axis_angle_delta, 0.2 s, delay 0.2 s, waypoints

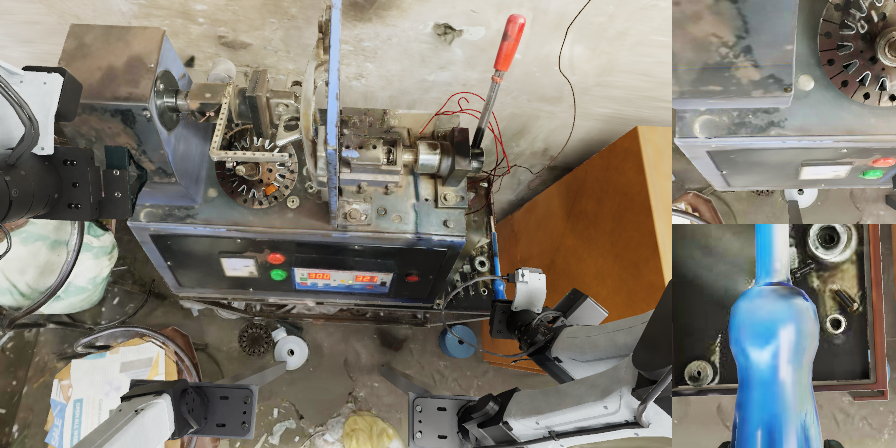R 201 -333 -119, 44 3 -90, -2 -100 -4, 25. L 279 271 305, 48 -1 -88, 0 -100 1, 98. Camera 117 -1 710, 28 1 -96, 5 -100 0

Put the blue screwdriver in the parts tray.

right position: 2.6 -0.4 -5.9; rotation: -0.42 -0.86 0.28 6.0; gripper: 1.8
